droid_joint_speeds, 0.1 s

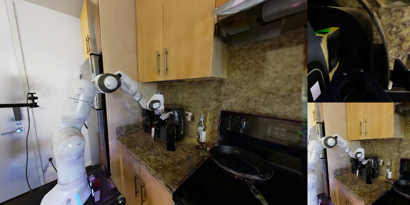R joints 8 20 -3 -106 5 134 -93, 664 67 130, 13 3 -99, -99 -3 -13, 49. Camera 32 -641 528, 61 78 -15, 79 -62 -2

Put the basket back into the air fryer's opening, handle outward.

[0.01, -0.31, 0.00, -0.05, -0.04, -0.24, 0.04, 0.44]
